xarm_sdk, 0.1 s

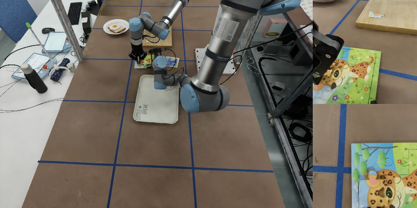R 544 50 30, 0 -1 -100, -100 -6 0, 11. L 432 76 19, 18 -67 -72, -97 -25 -1, 0. Camera 375 1115 984, 3 -59 -81, -100 -3 -1
right.set_servo_cartesian([543.5, 50.4, 29.7, 179.9, -0.4, -86.8])
right.set_gripper_position(103)
left.set_servo_cartesian([432.2, 75.7, 19.0, -179.5, -44.2, -76.1])
left.set_gripper_position(0)

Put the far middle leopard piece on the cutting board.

right.set_servo_cartesian([545.6, 47.3, 30.5, 179.9, -0.4, -86.9])
right.set_gripper_position(0)
left.set_servo_cartesian([431.3, 77.7, 17.0, -179.7, -43.8, -75.9])
